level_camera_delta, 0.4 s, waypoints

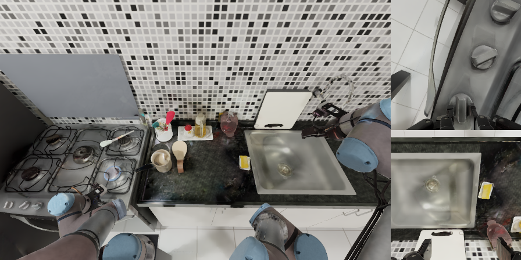R 472 555 418, 0 89 45, -100 -1 1, 87. L -484 943 258, 0 97 24, -42 -22 88, 25. Camera 1006, 0 78 63, 100 0 0

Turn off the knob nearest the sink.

L499506501500500500499
